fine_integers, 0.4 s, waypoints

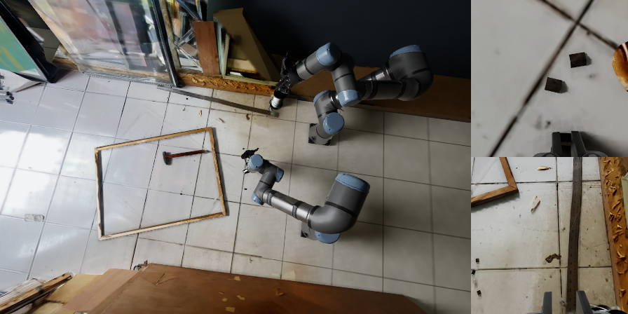R 372 -370 420, 45 -1 -89, -2 -100 0, 22. L 426 3 15, 0 0 -100, -83 -55 0, 12. Camera 505 205 1368, 3 -20 -98, -99 -14 0
37177,-36984,42013,30510,-279,7186,2212,42571,297,1485,-27659,14865,77,1163

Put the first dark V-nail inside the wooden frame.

37185,-36977,42011,30513,-279,7173,2215,42720,335,1592,-27755,14829,-7,0
